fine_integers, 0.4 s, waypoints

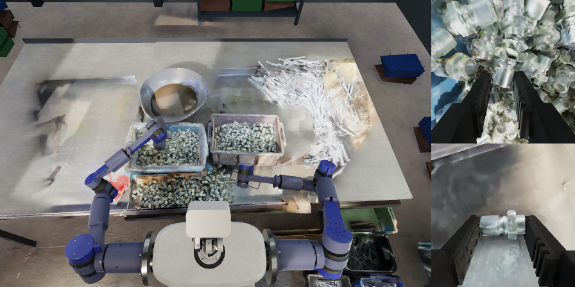R 461 -205 20, 51 -22 -83, -39 -92 0, 32. L 654 256 102, 32 -4 -95, -95 0 -32, 16. Camera -125 -7 1334, 52 -2 -85, -2 -100 1
46079,-20472,1953,28435,-5821,8663,3155,65379,25598,10246,-20604,20653,-3773,1627

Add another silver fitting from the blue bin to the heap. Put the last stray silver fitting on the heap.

45233,-20114,3820,28430,-5820,8658,0,64243,25609,12509,-20612,20655,-3783,0
